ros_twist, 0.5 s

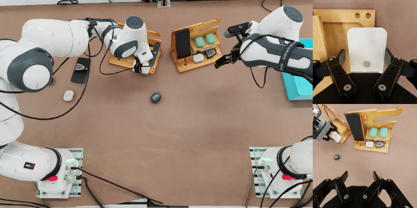R 416 -258 217, 8 32 -95, 41 -87 -26, 88. L 517 130 41, 0 2 -100, -96 28 0, 75. Camera -48 26 1045, 32 2 -95, -1 -100 -3

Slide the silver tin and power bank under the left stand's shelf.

right_twist: {linear: {x: 0.000, y: 0.000, z: 0.000}, angular: {x: 0.00, y: 0.00, z: 0.00}}
right_gripper: {position: 0.088}
left_twist: {linear: {x: -0.037, y: 0.011, z: 0.019}, angular: {x: -0.03, y: 0.00, z: 0.68}}
left_gripper: {position: 0.073}
